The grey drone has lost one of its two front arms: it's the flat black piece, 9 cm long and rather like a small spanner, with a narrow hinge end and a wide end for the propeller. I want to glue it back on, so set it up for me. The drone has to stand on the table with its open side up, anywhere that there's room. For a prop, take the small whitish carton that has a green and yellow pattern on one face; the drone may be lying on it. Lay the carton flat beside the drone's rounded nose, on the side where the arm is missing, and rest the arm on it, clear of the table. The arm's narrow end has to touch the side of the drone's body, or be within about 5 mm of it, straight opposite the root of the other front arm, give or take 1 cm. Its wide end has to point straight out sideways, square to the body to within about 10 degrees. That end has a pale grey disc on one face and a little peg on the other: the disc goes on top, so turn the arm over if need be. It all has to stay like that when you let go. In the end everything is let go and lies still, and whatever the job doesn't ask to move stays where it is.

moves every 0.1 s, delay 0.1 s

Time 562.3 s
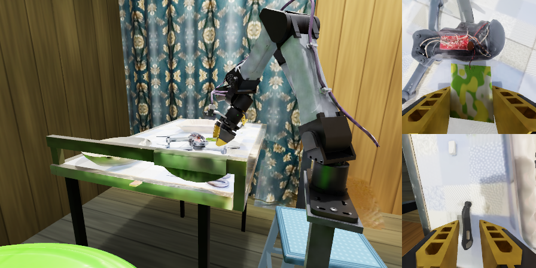C513 R549551514516593467408527530029 L512551436445583492488502599056

R512492509494498485500 L495500491497499503490
R512492509495498485500 L496499492498499503490
R510492508496498488500 L496499492498499503490
R512493506498499491500 L496500491497499503490
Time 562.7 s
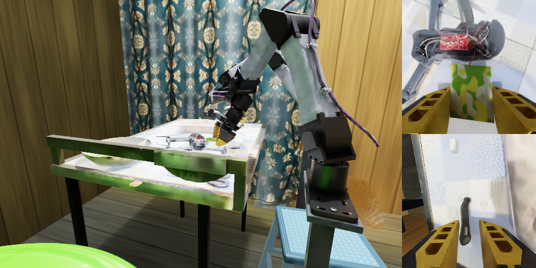C513 R548551515527588461412539526029 L512551436445583492488502599056

R512493506499499493500 L496500491497499503490
R510493506500500495500 L496500491498499503490
R508494507500500496500 L496500491498499503490
R507495507501500496500 L496500491497499503490
